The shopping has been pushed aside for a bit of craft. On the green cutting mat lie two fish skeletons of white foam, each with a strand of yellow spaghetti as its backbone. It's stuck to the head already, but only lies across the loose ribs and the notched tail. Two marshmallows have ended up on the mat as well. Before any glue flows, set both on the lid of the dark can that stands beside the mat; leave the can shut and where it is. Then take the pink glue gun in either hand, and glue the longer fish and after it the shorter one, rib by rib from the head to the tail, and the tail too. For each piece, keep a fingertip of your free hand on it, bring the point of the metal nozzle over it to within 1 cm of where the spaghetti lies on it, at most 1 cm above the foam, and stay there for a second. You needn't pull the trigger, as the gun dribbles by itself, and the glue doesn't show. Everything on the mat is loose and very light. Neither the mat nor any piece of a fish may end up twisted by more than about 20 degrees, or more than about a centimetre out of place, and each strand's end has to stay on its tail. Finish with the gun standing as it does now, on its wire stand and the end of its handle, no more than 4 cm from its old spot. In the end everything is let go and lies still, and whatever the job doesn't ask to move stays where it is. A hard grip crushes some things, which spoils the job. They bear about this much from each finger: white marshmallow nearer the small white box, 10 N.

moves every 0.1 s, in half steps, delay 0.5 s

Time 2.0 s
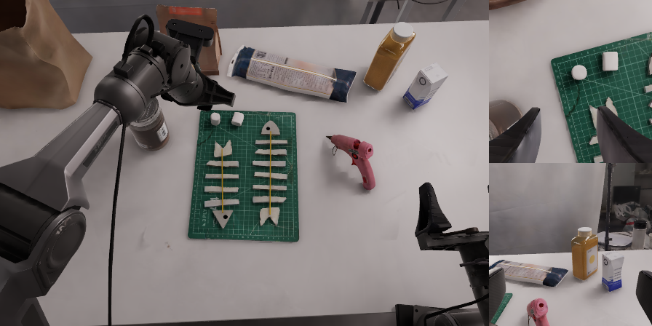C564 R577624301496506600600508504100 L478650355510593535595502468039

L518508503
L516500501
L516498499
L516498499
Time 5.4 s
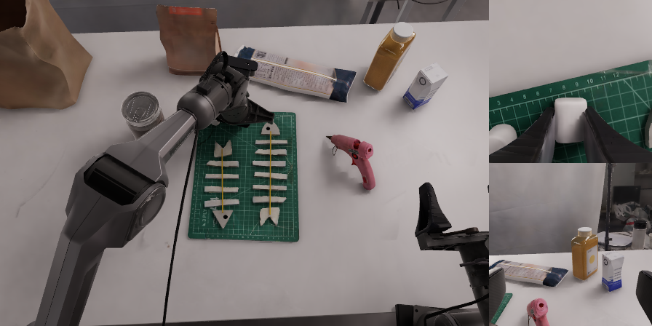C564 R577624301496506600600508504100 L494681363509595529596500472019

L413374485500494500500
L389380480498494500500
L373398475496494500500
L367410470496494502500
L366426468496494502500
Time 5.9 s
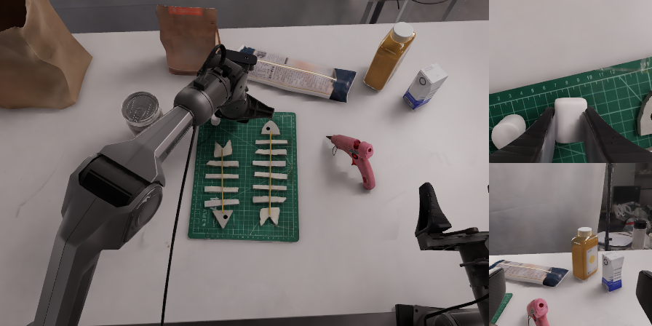C564 R577624301496506600600508504100 L493673363508595529596500473019

L368438468
L389476474496498500500
L411508477
L451532485
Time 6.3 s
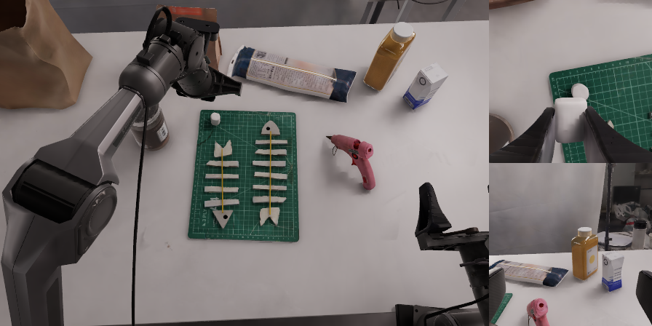C564 R577624301496506600600508504100 L475653362507595531597500477018

L482542493
L500534498
L506526500
L506514500
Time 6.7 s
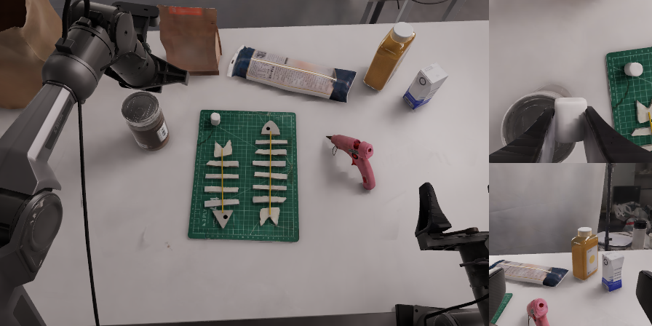C564 R577624301496506600600508504100 L453643358505595531598501482018

L506506500
L506504498
L506504496
L506504498
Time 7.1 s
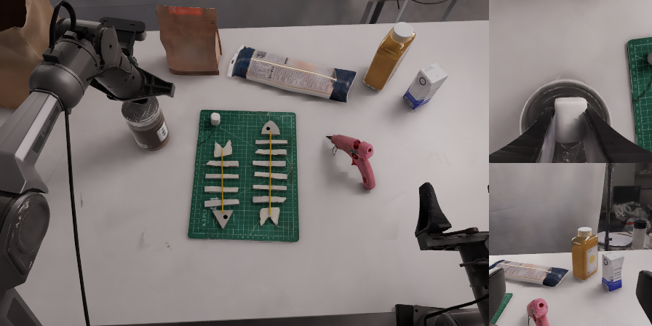C564 R577624301496506600600508504100 L448649357505596529598501482018

L504504498
L504502498
hold
hold
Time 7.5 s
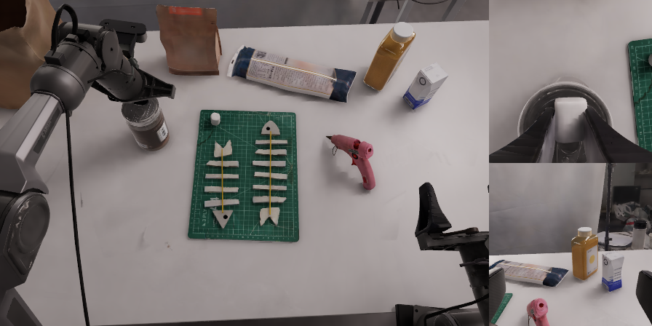C564 R577624301496506600600508504100 L448650357505595530598501482018

hold
hold
L498492506
L493486512
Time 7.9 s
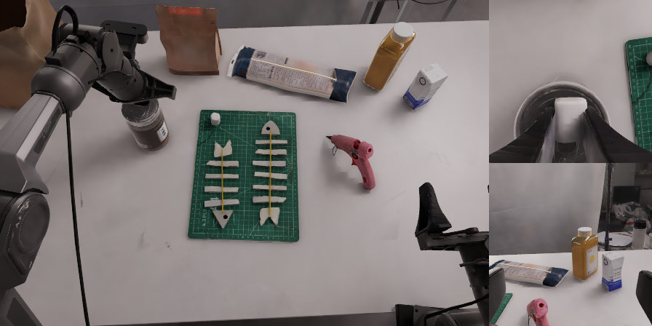C564 R577624301496506600600508504100 L449651357506595530598500481018

L493492514
L493506510
L494514504
L494512500
L496506500
L496504500
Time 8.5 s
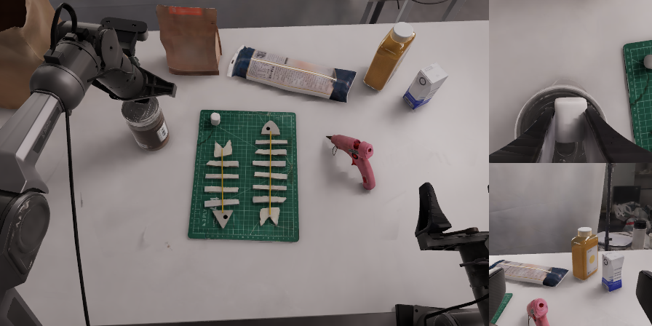C564 R577624301496506600600508504100 L449649358507595531598500480018

L496504500
L496504500
L496504500
L496502500
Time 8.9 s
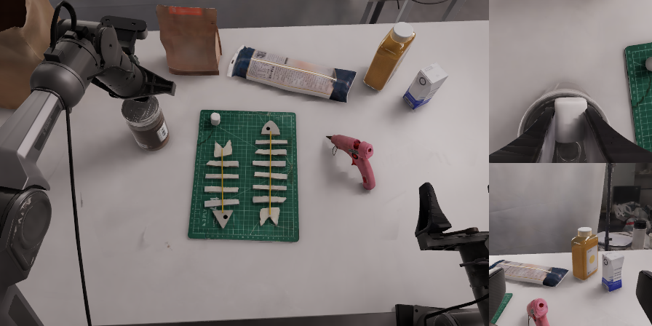C564 R577624301496506600600508504100 L449650359506595531598500480018

hold
hold
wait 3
L500500500500502500517
L500500500500502500517
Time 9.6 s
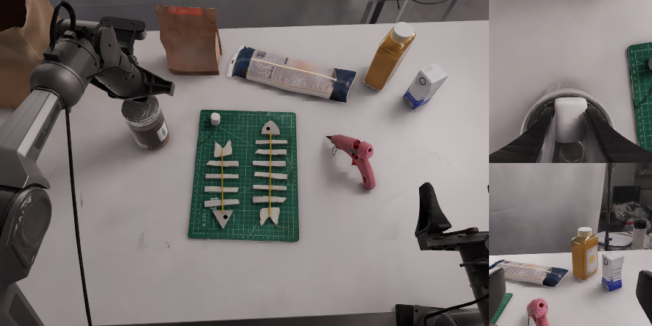C564 R577624301496506600600508504100 L448650359506595530598500480018

L500500500500500500509
hold
hold
hold
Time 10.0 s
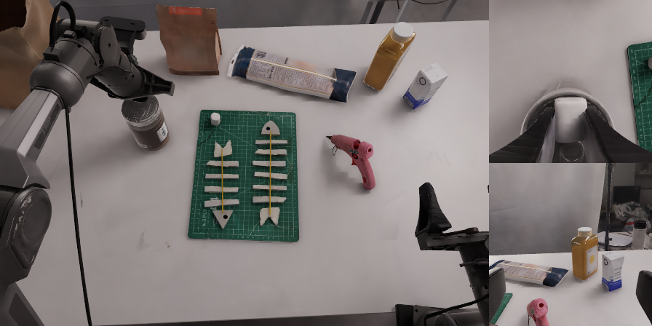C564 R577624301496506600600508504100 L448650358506595530598500480022

L500482500
L500462500
L508442498506502498500
L516432495510504499500
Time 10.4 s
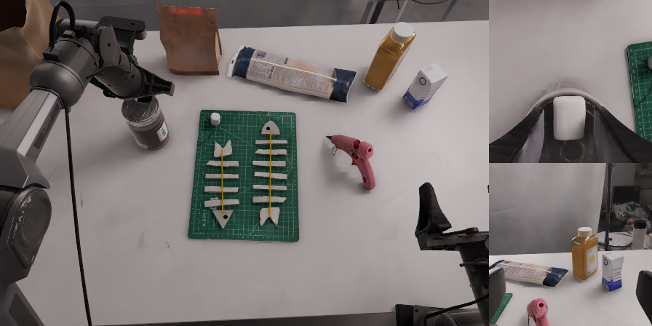C564 R577624301496506600600508504100 L448650359506595530598500480035

L551456491512514497500
L581482491510522497500
L611524490508528498500
L625558491506532498500
L616588499502530498500
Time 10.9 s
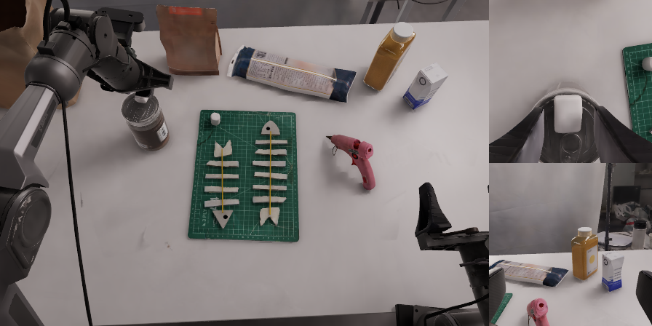C564 R577624301496506600600508504100 L448645359507595530598500479035

L604604504500526500500
L578600508500520502500
L557588511500514502500
L535566512500508500500
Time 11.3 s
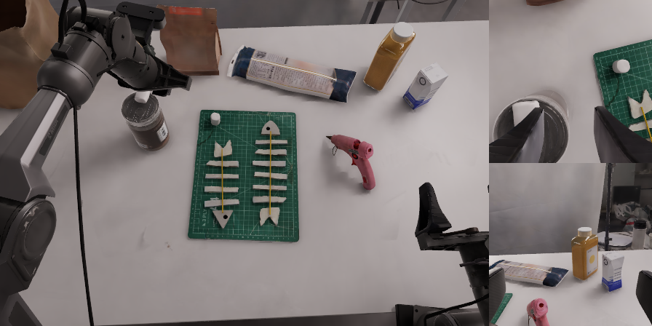C564 R577624301496506600600508504100 L460643358511593534595500469035

L523550513
L515524511
L514508507
L512498505
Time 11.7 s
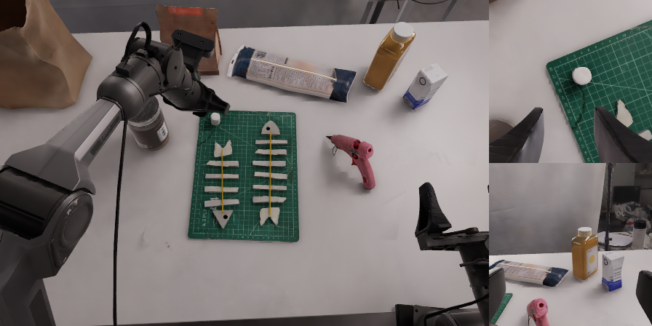C564 R577624301496506600600508504100 L475660358515594531590499456035

L512494505
L512494503
L512496503
L510496503
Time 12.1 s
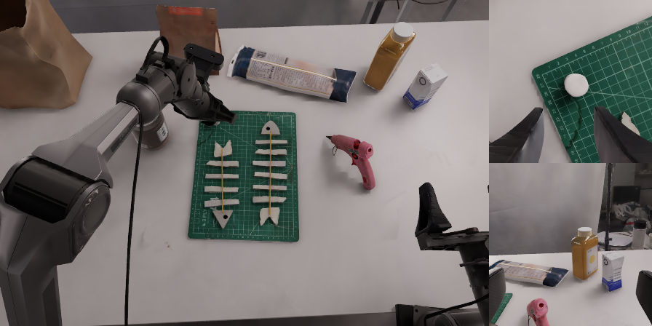C564 R577624301496506600600508504100 L477668359515595529589499455035

L506496500
hold
hold
hold
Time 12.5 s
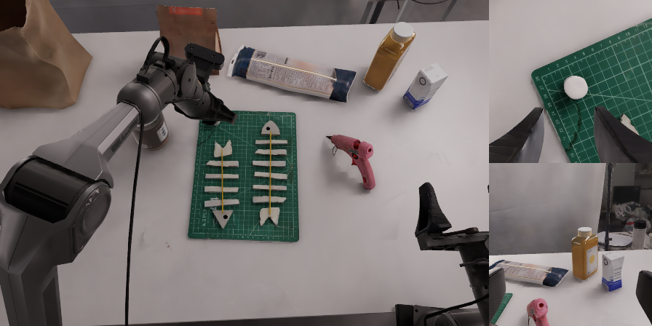C564 R577624301496506600600508504100 L478668359516594529589499455035

hold
L504514506
L507528512500502502500
L509544519
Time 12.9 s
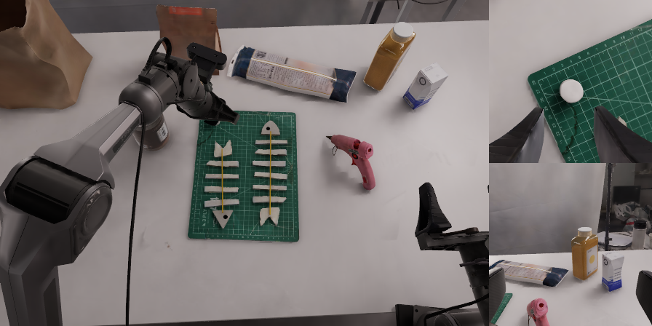C564 R577624301496506600600508504100 L479668360516594530589499454035

L509554519
L505550514
L503540512
L503528510
L503522510
L502514506500500500482
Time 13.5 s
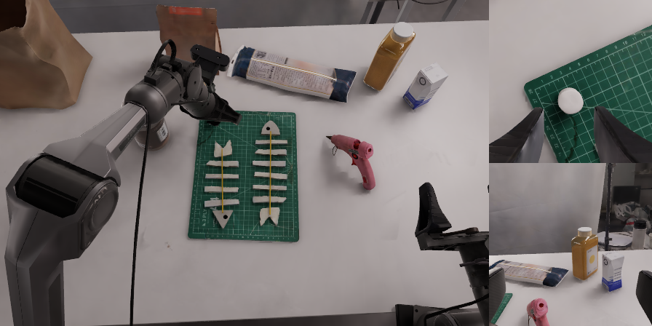C564 R577624301496506600600508504100 L480672362516594530589500454035

L500508504500500500482
L500504502500502500491
L500504502
L500504502
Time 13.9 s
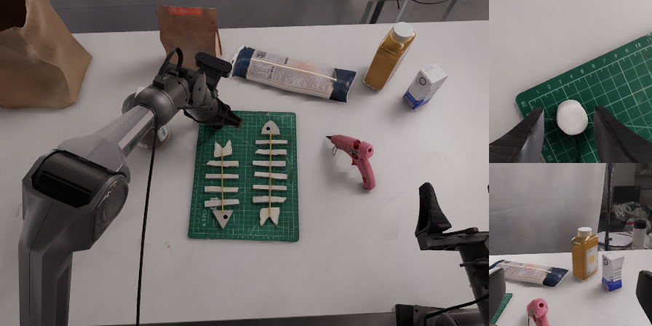C564 R577624301496506600600508504100 L481678363516594530589500453035

L498504502
L498504500
hold
hold
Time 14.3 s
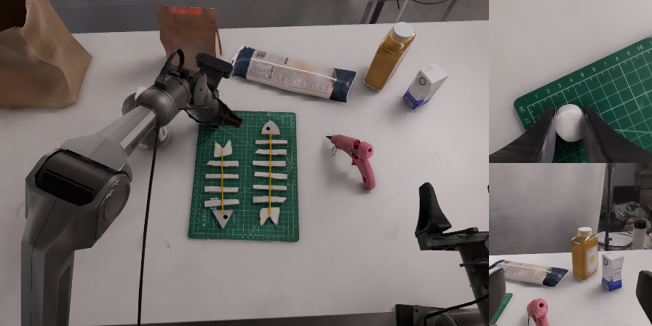C564 R577624301496506600600508504100 L481679364516594530588500453018

hold
L498480500
L498456500500498500500
L486414493500492500500
L473378486498486500500
L447358477500480500500
L421356472500476502500
L394372464498472502500
L376390455498470504500
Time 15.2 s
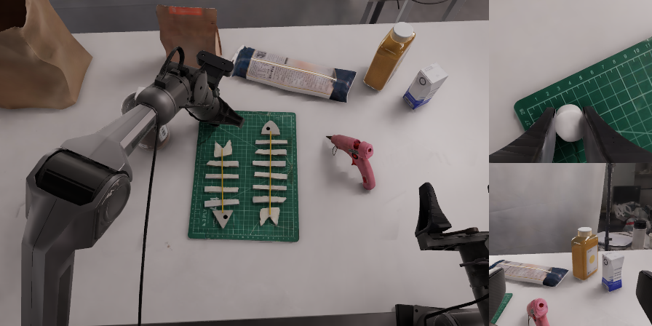C564 R577624301496506600600508504100 L482677364517594530588500453018

L367420448496472504500
L363444446496474504500
L386488455496480504500
L410522463496486504500
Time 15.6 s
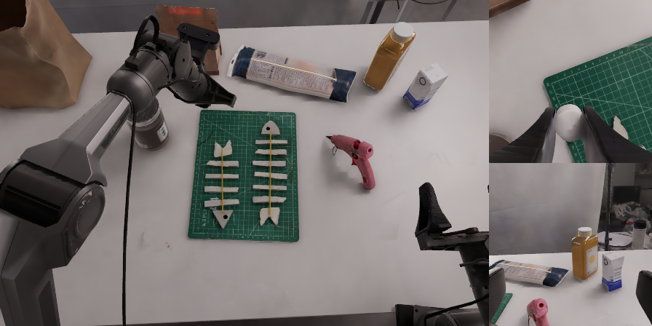C564 R577624301496506600600508504100 L475655361515593532592499461018

L449540477498494502500
L478542491
L494528498
L498520500
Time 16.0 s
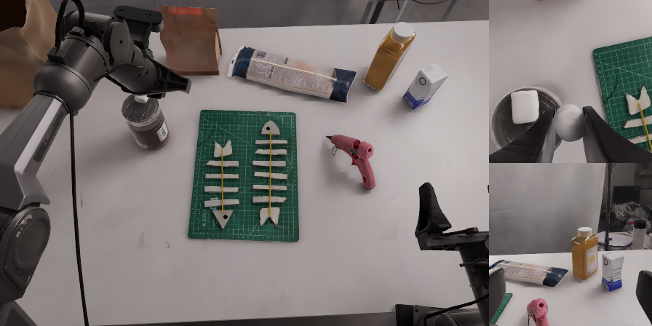C564 R577624301496506600600508504100 L455641355510594534597499475018

L498510500
L498504498
L498502496
L498502496
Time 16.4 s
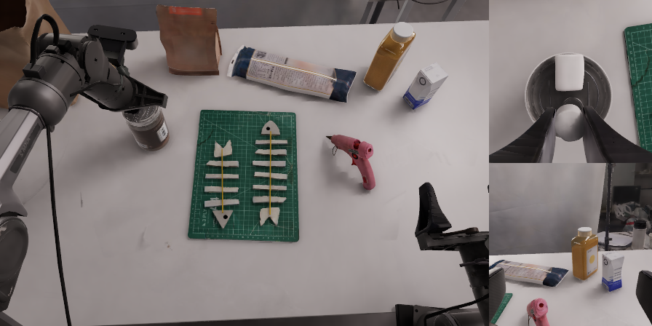C564 R577624301496506600600508504100 L446647351507594532598500479018

L498502496
L498502496
hold
hold
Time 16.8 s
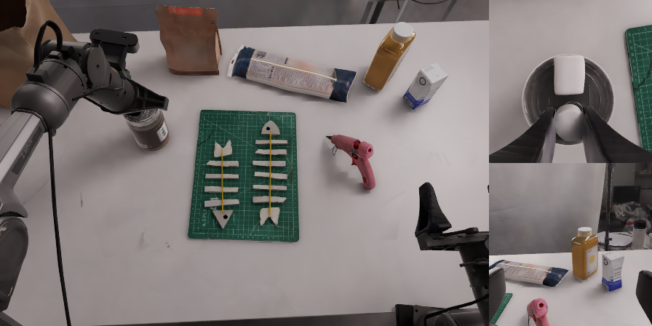C564 R577624301496506600600508504100 L447649351507594533598500479018

hold
hold
hold
L500498500500498500517
L500498500500498500517
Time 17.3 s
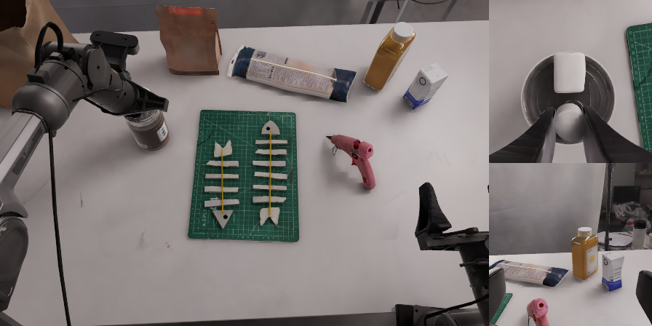C564 R577624301496506600600508504100 L446650351507594533598500479018

L500498500500498500508
hold
hold
hold
R500512504488500499500 L500476500
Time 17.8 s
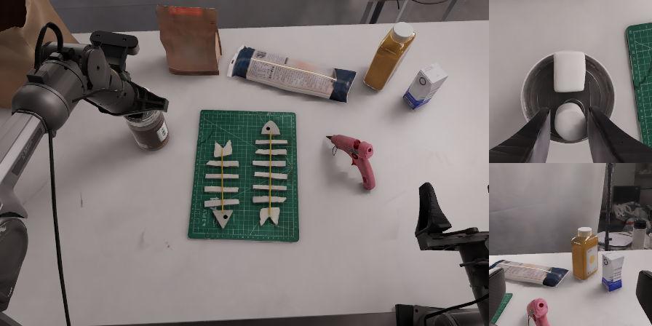C564 R577624301496506600600508504100 L446649351507594533598500479030

R498524508478500499500 L500452500
R497538516456498498500 L505440484502506500500
R497544522440498497500 L512438469504510500500
R494544530428498496500 L523460439506520500500
R494542534424496494500 L535482418508528498500
